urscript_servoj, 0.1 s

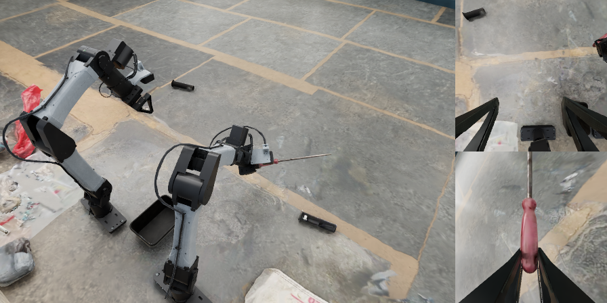R joints 20 113 75 -12 22 63, 492 -102 88, 69 -15 -70, -60 -67 -44, 23. L joints 13 78 100 -86 7 11, 273 255 310, 46 -1 -89, 0 -100 2, 98. Camera -164 -534 937, 53 47 -71, 67 -75 0
servoj([0.3456, 1.9661, 1.3063, -0.2080, 0.3912, 1.0954]) # right
rq_move(194) # right
servoj([0.2308, 1.3591, 1.7523, -1.4991, 0.1199, 0.1981]) # left
rq_move(0) # left

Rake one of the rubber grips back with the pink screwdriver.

servoj([0.4223, 2.0613, 1.4644, -0.4732, 0.3144, 0.7665]) # right
rq_move(255) # right
